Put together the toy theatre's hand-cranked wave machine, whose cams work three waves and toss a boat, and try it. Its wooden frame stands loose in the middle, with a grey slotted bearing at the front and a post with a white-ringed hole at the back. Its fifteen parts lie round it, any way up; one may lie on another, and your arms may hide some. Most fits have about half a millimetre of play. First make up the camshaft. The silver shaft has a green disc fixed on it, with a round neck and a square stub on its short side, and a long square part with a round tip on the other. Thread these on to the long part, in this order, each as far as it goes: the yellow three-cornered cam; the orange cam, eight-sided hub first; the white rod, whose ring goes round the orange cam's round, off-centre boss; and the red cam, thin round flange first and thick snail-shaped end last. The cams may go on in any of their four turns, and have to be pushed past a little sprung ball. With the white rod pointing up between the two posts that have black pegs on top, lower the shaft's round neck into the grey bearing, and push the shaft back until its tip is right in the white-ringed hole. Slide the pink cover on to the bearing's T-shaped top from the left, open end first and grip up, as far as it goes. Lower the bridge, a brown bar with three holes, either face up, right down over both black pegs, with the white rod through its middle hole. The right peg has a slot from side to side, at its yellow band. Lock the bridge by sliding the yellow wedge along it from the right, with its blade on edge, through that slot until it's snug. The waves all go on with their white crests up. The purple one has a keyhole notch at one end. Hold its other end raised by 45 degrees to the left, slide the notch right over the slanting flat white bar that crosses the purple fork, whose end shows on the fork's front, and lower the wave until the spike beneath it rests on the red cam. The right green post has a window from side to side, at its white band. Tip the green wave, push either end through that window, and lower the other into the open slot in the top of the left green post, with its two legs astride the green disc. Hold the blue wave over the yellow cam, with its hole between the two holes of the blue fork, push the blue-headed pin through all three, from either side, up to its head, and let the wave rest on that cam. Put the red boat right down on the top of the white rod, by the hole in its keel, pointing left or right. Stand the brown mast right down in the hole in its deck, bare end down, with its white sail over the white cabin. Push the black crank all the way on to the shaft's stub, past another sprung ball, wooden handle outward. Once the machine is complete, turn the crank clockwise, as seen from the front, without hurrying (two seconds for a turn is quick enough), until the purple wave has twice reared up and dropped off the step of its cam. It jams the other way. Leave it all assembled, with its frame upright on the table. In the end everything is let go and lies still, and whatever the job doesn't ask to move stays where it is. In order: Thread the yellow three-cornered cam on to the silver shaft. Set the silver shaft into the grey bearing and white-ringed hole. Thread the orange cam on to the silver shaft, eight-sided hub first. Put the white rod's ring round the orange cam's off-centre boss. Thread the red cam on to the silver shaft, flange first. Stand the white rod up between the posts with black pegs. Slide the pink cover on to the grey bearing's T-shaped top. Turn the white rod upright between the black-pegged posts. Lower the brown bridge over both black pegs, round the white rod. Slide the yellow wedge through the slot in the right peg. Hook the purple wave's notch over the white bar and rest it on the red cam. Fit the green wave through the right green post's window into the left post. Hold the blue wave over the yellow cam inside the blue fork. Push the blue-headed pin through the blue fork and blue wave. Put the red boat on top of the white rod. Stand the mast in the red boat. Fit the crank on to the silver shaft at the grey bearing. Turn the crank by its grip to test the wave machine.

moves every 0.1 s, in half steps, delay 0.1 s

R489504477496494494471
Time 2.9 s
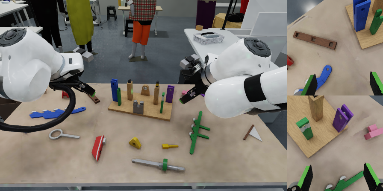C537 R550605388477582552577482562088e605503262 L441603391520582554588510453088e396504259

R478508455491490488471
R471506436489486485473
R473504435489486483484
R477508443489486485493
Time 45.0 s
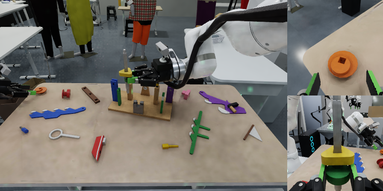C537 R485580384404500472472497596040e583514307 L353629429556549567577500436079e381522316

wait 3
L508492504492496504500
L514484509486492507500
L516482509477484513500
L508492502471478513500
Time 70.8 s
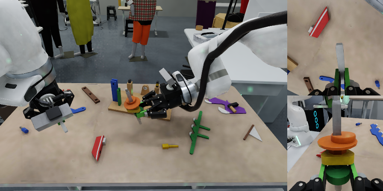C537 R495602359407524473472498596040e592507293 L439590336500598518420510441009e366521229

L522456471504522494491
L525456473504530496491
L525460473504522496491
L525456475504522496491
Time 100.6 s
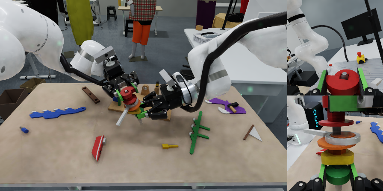C537 R496603360407525473472499596040e592507293 L491578355542493409414529458052e414531326

R494486498 L510534503
R494486500 L512536503
L508526502
L510530505e490508509
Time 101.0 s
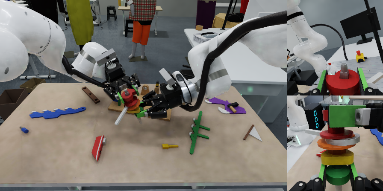C537 R495602359407524473472498596040e592507293 L491581354541493409414530459052e414532327

L510526505e490506507
R498494500 L508524504
R496492500 L508524502
R496494498 L508524502
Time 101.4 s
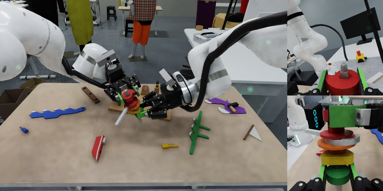C537 R495603360407524473472498596040e592507293 L492582355541493409414530459052e413533328

R496494498 L508524502
R496494500 L508524502
R496492500 L508524502
R496492500 L508524502
R496492500 L508520502
R496492500 L506516502
R496492500 L506516502504496502514
R496494498 L506518502504496502510
R498496498 L508520500504496502510
R504512498 L504506498
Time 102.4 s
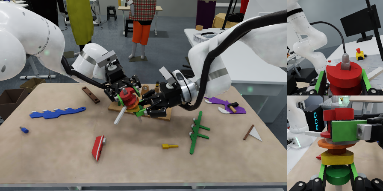C537 R495600360406522473472498596040e592507293 L492584355542495409414529459062e413533328

R504516498 L508502500
R502516498 L508502500
R502516498 L508502500
R502516498 L508502500
R502516498 L508502500
R502516498 L508502500
R502516498 L508502500
R502516498 L497502526
R502516498 L483504549
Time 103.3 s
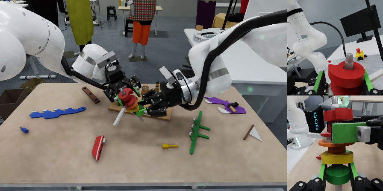C537 R495600360406522473472498596040e592507292 L492584355542495409414529459062e412534329

R502516494 L472504571502496506500
R503520488 L470502573501494512500
R510528499 L476488545501492522500
R506518498 L485486525502490532500
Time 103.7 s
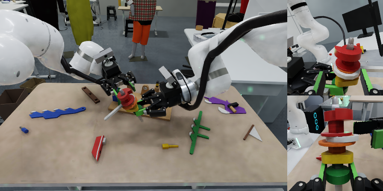C537 R494600359406523473472498596040e592507292 L486586368545500411413523456062e411539333

R504510500 L487488517502486534500
R502506500 L487488517502484532500
R502504500 L485490519500482532500
L485490517500482532500
